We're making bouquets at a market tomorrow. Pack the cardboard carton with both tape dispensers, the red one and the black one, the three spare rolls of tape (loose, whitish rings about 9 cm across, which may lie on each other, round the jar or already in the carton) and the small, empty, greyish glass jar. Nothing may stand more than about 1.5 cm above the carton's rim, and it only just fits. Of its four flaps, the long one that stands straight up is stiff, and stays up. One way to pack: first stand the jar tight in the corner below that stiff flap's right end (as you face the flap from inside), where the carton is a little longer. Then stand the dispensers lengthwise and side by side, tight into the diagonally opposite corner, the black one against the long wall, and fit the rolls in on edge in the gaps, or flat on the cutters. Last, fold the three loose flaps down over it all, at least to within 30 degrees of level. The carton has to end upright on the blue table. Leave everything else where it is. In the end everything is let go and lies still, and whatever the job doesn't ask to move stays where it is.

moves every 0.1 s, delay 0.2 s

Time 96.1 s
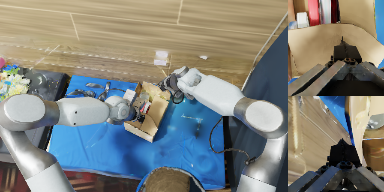C562 R516762407465583543435512425000e589654311 L500769363536590524584479450000e410644309

R491502486 L484480481500500499540
R487503481e507503498 L481475479500500500540
R487505482e507506499 L482477476500500500540
R489509484 L481478476500500500533
R490512484 L480479475500500500523e480487466
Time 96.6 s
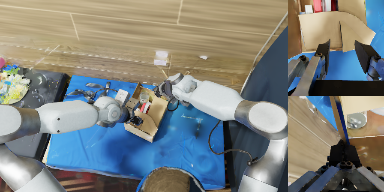C562 R510762399465583544435512425000e591653310 L493758355537590525584479450042e401639298

R491515486 L482479477500500500511e483486466
R491518487 L482481477
R493519489 L490489486
R495517491e503515503 L497496494
R498511495e504512502 Le507489498
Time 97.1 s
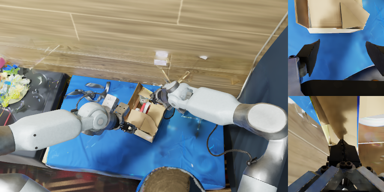C562 R506768393464583543435512425000e591656311 L485748344537590524584479450070e391635283

R499505497 Le507489498
R503486497
R506472493
R504473496
R510478491500500500540 Le511486499
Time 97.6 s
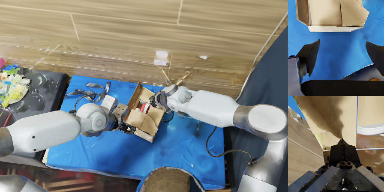C562 R506768391464583543435511424000e593658310 L484748344537590525584479450070e392632281

R519480485500500500540 Le513483499
R524475484500500500540
R515484488500500500540
R517488487500500500532
R522490484499500499522e513482482 Le512486500
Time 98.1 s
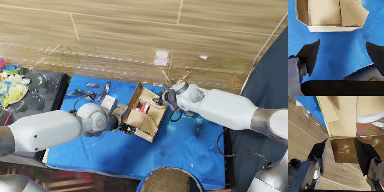C562 R514756386464583543435511425043e602649303 L484748343537590524584479450070e394629281

R525489485499500499509e513481480 Le514484500
R518490488
R512495491
R510496492
R510496492 Le511489500
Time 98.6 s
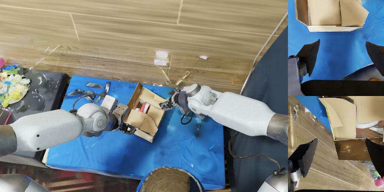C562 R523750381465583543435511425069e608643295 L484748343537590524584479450070e397626281

R510496494 Le512488500
R507497495e501490493
R507498495e499490494
R506498495
R505498495
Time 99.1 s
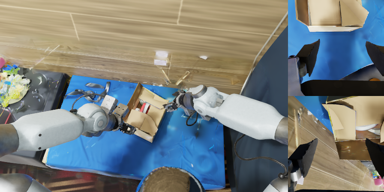C562 R527748378465583543435511425069e611641292 L484748343537590524584479450070e400623281

R506498496 Le510491500
R505499497 Le510490500
R503501497
R501501498
hold
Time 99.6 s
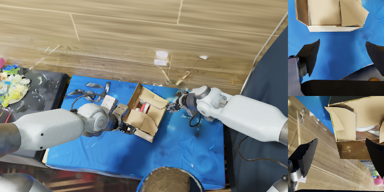C562 R529747377465583543435511425069e613639289 L484748343537590524584479450070e402621281

hold
hold
hold
hold
hold
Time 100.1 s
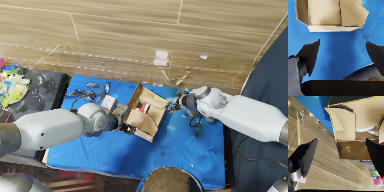C562 R529747376465583543435511425069e613639289 L484748343537590524584479450070e402621281

hold
hold
hold
hold
hold
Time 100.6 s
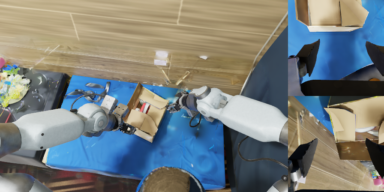C562 R530747376465583543435511425069e613639289 L484748343537590524584479450070e402621281

hold
hold
hold
hold
hold
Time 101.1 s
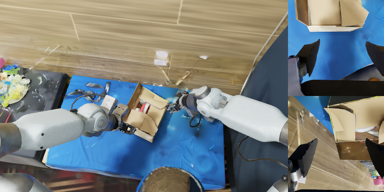C562 R530747376465583543435511425069e613639289 L484748343537590524584479450070e402621281

hold
hold
hold
hold
hold
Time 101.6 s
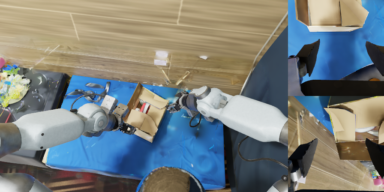C562 R530747376465583543435511425069e613639289 L484748343537590524584479450070e402621281

done
